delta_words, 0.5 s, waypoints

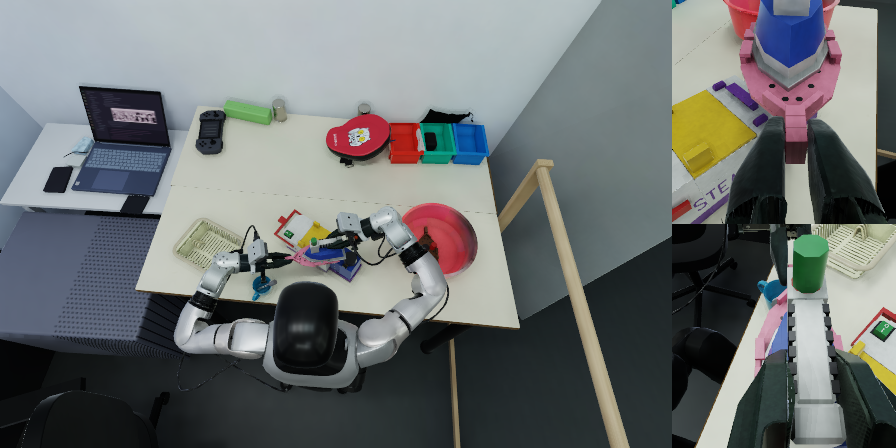R 0 852 395, -85 50 -14, -17 -1 98, 20. L -118 911 371, 95 24 20, 22 -2 -98, 9. Camera 1083, 2 88 47, 100 -2 0

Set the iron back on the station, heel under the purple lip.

R left 6 up 1 near 4 ccw 1 close 12 L right 20 up 2 away 1 cw 1 close 9
